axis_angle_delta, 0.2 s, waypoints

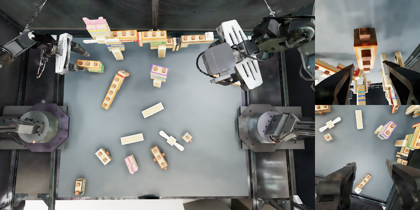R 145 -150 374, -7 39 -92, 92 39 9, 48. L 268 283 80, -3 -50 -87, 100 -6 0, 48. Camera 0 0 850, 11 -2 -99, 0 -100 2

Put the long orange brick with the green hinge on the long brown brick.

right position: 0.0 0.0 0.0; rotation: -0.08 -0.08 0.99 0.1; gripper: 4.9
left position: -0.2 -0.6 -1.1; rotation: -0.69 0.69 0.20 0.4; gripper: 5.0
